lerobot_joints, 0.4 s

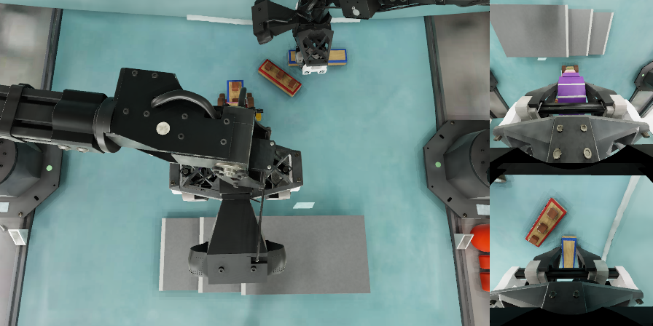R joints -36 24 12 0 55 -40, 252 -132 14, 0 -1 -100, 100 6 0, 31. L joints -7 19 -21 -1 92 81, -60 14 208, -1 1 -100, -3 100 1, 56. Camera -131 8 668, 21 -1 -98, 0 -100 1
{"right_j1.pos": -36.5, "right_j2.pos": 23.8, "right_j3.pos": 11.7, "right_j4.pos": -0.3, "right_j5.pos": 54.7, "right_j6.pos": -40.4, "right_grip.pos": 46, "left_j1.pos": -7.2, "left_j2.pos": 19.1, "left_j3.pos": -20.9, "left_j4.pos": -0.9, "left_j5.pos": 91.8, "left_j6.pos": 81.1, "left_grip.pos": 84}

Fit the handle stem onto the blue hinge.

{"right_j1.pos": -34.0, "right_j2.pos": 21.0, "right_j3.pos": 7.9, "right_j4.pos": 0.2, "right_j5.pos": 61.4, "right_j6.pos": -58.1, "right_grip.pos": 0, "left_j1.pos": -6.7, "left_j2.pos": 19.8, "left_j3.pos": -19.1, "left_j4.pos": -1.2, "left_j5.pos": 89.7, "left_j6.pos": 81.4, "left_grip.pos": 22}
